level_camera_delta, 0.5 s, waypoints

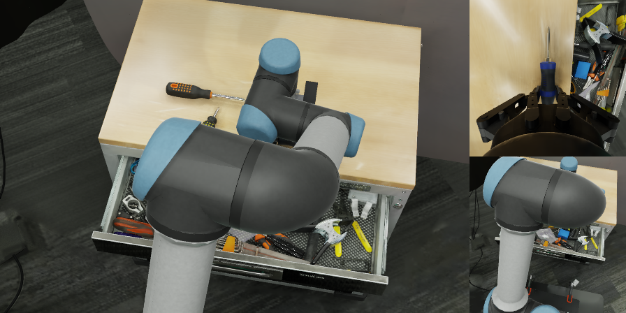R 87 1262 817, 1 100 5, -17 5 -98, 32. Camera 1294, 0 86 52, 100 0 0

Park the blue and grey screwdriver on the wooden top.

R500496500500500500516
